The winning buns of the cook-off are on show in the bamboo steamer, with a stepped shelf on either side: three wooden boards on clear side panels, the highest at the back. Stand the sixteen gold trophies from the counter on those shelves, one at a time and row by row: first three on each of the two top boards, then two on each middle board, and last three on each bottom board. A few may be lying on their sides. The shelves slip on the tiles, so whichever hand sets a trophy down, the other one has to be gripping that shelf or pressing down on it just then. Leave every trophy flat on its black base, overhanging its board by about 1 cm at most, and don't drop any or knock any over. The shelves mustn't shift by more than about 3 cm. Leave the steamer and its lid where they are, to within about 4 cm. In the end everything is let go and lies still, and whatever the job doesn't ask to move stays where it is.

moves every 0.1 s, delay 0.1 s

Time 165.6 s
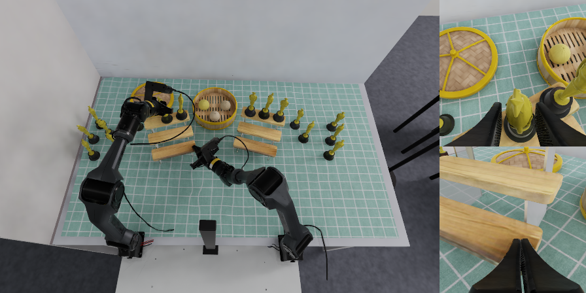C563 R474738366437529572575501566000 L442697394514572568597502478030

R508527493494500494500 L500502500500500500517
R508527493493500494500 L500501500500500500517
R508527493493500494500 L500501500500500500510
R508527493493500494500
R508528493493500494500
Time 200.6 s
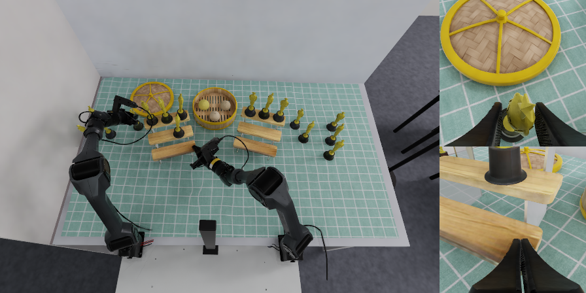C563 R474738366437529572575501566000 L402730405527572564592499462029

R508527493493500494500 L506437472
R508527492493500494500 L507438459
R507527492494499494500 L507444451
R507527492494499494500 L508459451
R507527492493500493500 L511471454498499501500
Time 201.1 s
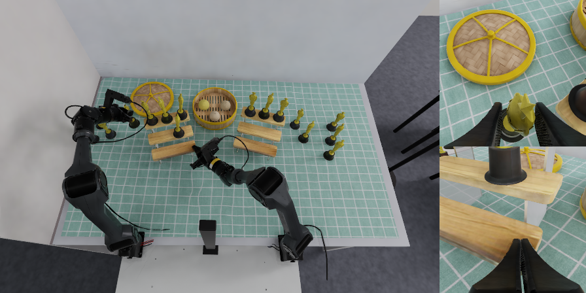C563 R474738366437529572575501566000 L406706390529571564592499460029

R507527492493500493500 L513478458
R507528492493500494500 L509486471
R508526493494500494500 L515492474498497501500
R508526493494500494500 L522496472497496502500
R508527493493500494500 L530498469496496502500
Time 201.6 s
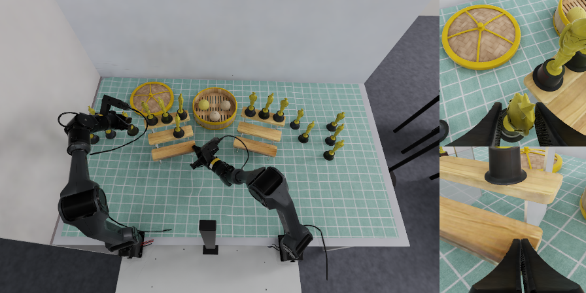C563 R474738366437529572575501566000 L411701377527574561592498462029

R508528493493500494500 L521496478498497502500
R508528493493500494500 L523499484500496502500
R508527492493500494500 L529503487500495503500
R508527492493500494500 L535505486500495503500
R508528493493500493500 L537500489502494502500
